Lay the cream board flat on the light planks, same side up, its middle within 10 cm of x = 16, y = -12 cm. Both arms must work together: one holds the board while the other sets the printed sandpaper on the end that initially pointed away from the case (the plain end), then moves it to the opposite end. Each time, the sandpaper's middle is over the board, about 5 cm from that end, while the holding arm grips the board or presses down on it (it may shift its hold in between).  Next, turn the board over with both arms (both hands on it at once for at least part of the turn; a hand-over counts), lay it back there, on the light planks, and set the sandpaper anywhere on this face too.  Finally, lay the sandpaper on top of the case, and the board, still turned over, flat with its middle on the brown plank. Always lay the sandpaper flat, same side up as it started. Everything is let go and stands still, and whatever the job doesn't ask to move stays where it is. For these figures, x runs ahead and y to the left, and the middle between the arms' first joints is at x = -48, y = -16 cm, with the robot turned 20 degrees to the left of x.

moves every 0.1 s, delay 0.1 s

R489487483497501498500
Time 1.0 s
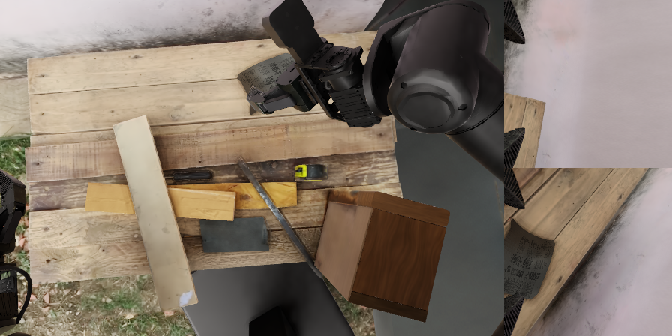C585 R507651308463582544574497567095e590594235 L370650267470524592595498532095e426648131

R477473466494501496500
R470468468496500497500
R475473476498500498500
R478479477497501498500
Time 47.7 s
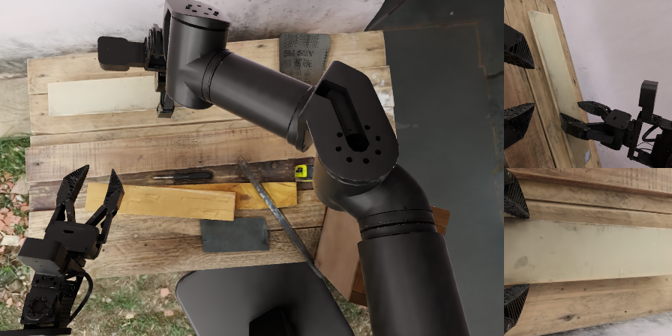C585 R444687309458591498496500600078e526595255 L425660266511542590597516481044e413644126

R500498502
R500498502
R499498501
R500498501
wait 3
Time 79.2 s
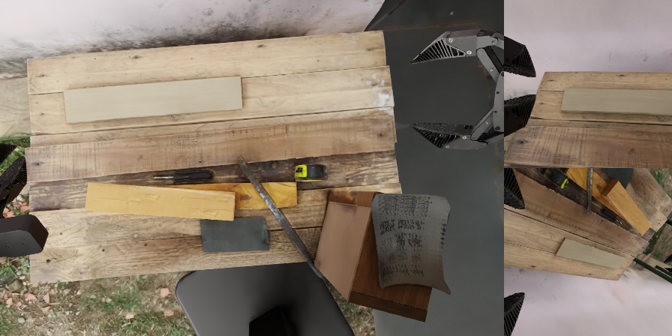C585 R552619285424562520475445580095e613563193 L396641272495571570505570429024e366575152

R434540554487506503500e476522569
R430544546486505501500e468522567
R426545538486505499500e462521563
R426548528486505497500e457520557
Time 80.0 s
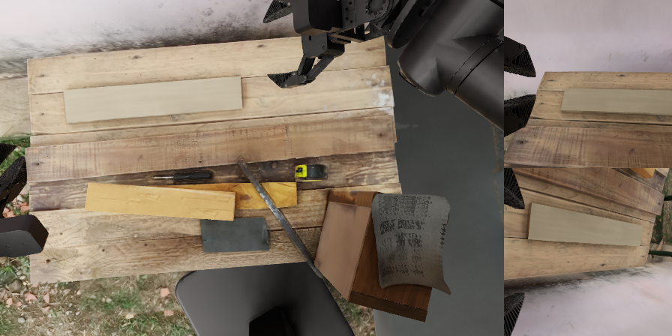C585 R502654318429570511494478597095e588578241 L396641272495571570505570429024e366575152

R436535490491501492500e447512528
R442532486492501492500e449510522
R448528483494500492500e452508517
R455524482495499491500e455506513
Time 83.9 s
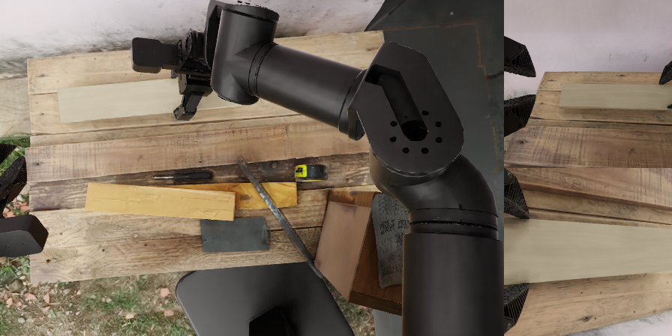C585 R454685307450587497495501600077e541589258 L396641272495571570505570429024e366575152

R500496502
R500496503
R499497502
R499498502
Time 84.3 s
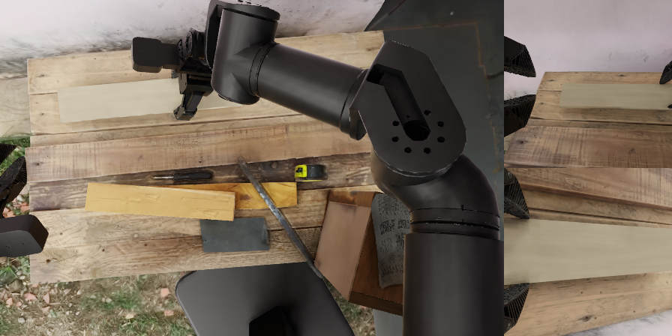C585 R454685307450587497495501600077e541589258 L396641272495571570505570429024e366575152

R499498501
hold
hold
hold
hold
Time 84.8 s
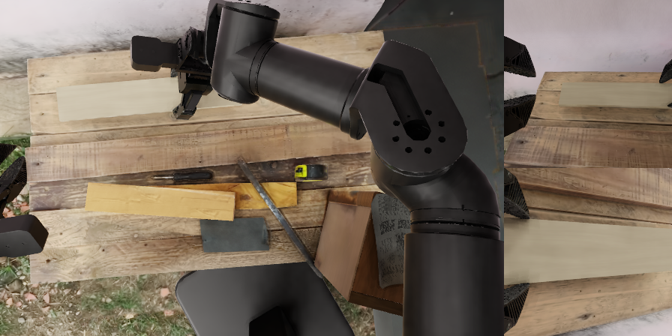C585 R453684307450587497495501600077e541588258 L396641272495571570505570429024e366575152

R496499486
R492499472
R489497462501499500490
R490497463
R490496463501498500490
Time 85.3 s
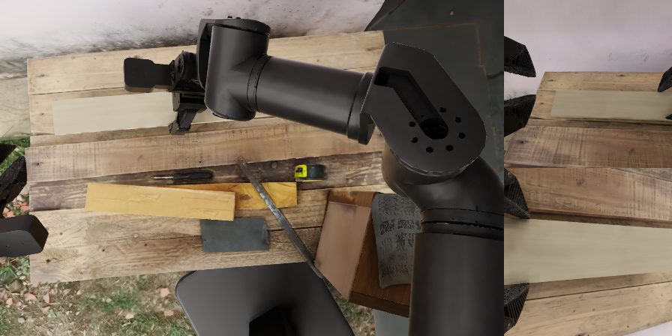C585 R450684297450587499496499600077e544588258 L396641272495571570505570429024e366575152

R490497463
R489497462501499501490
R489497463
R492504465501499500490
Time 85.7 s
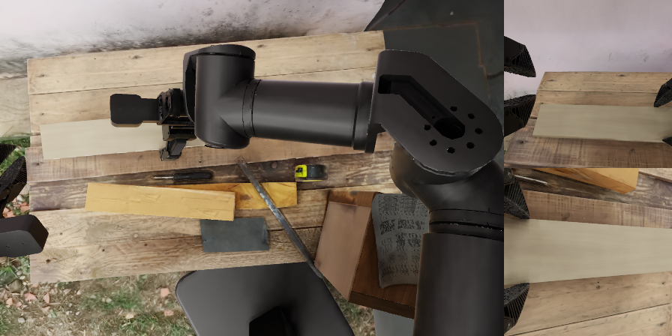C585 R446682283450587500495497600077e547587258 L396641272495571570505570429024e366575152

R493508470
R496513481
R498515490
R499512497
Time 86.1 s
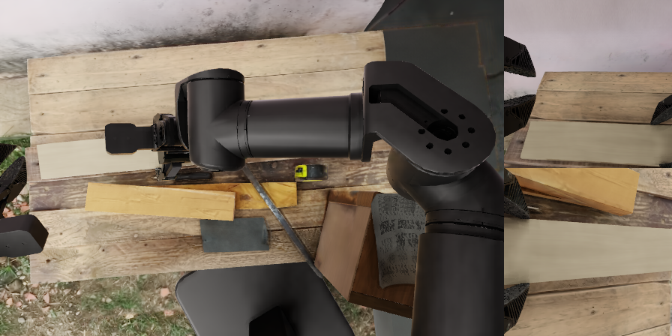C585 R443684275450587501495496600077e547589258 L396641272495571570505570429024e366575152

R500508497
R499504498500500500518
R499503498500500500518
R499502498500499500516
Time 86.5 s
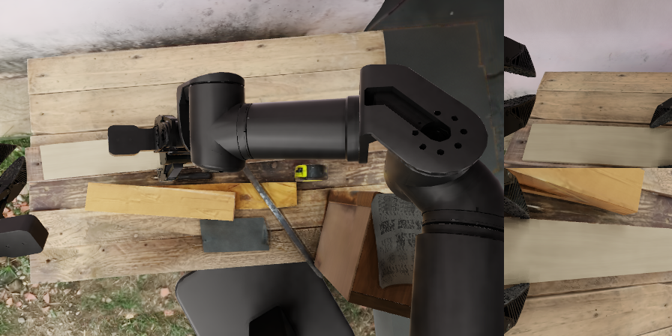C585 R443687275450587501495496600081e546590257 L396641272495571570505570429024e366575152

R500503497499499500509
R500503498
R501503499
R500502498
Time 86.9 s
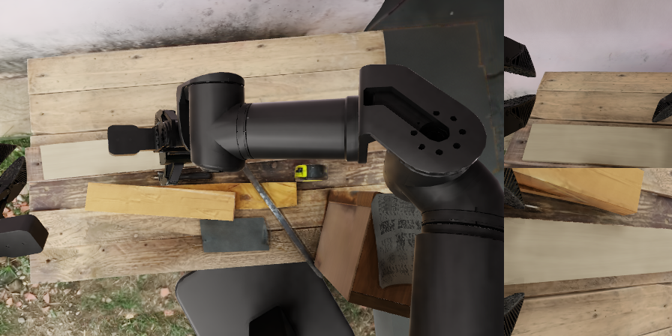C585 R443687274450587500495496600095e546591257 L396641272495571570505570429024e366575152

hold
R502476500
R504451500
R501450505
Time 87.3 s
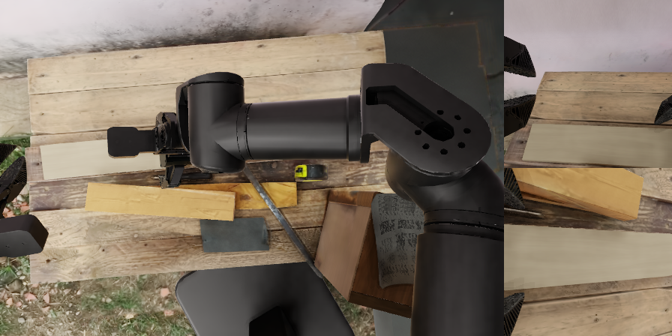C585 R444683273451587499494498600095e547589258 L396641272495571570505570429024e366575152

R500466507
R503487503
R501494502
R501498500
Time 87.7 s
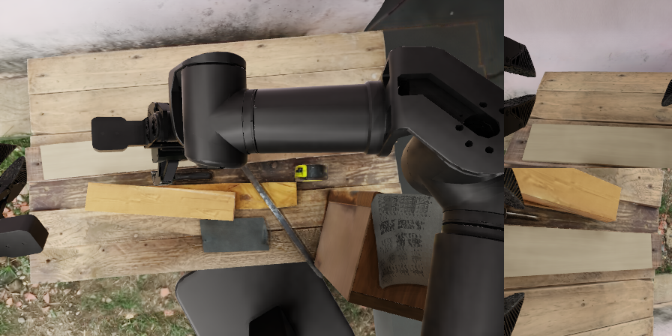C585 R444672274450587500494497600095e549583258 L396641272495571570505570429024e366575152

R501498500
R501498501
R501498501
hold
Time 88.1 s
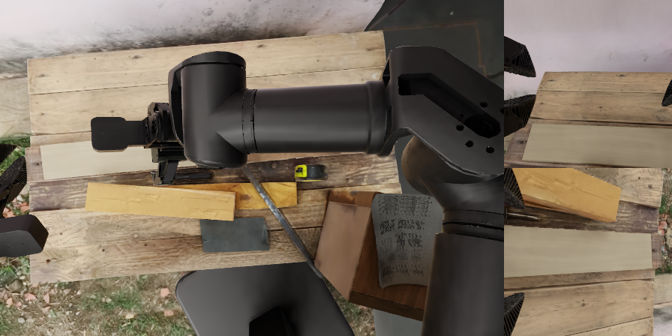C585 R444672274450587500494497600095e549583258 L396641272495571570505570429024e366575152

hold
hold
hold
hold
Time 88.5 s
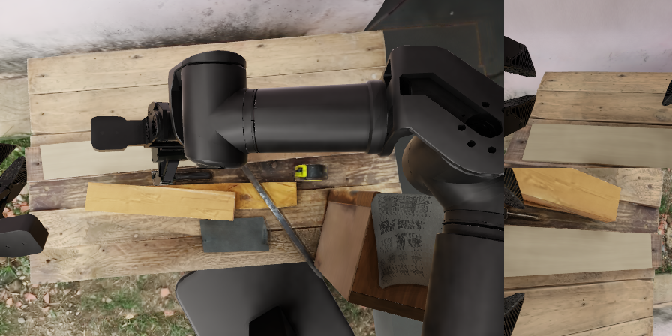C585 R444672274450587500494497600095e549583258 L396641272495571570505570429024e366575152

hold
hold
hold
hold
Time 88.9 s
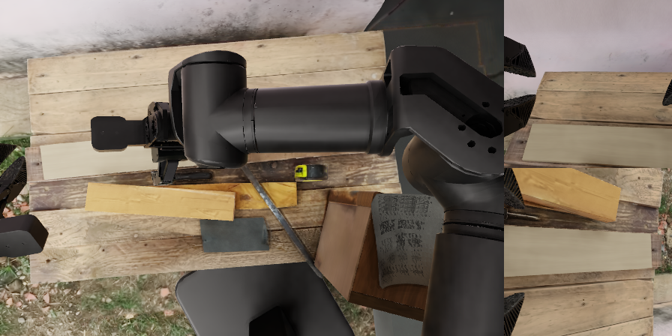C585 R444672274450587500494497600095e550583258 L396641272495571570505570429024e366575152

hold
hold
hold
hold
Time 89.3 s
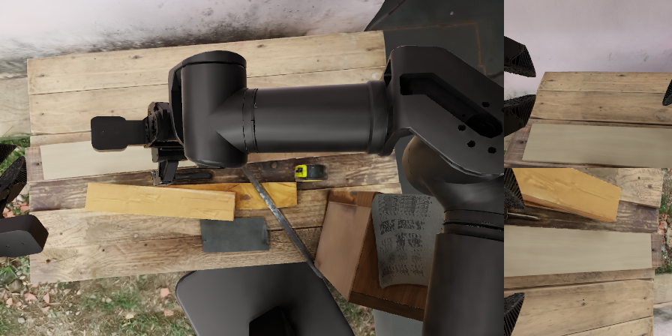C585 R444672274450587500494497600095e550583258 L396641272495571570505570429024e366575152

done
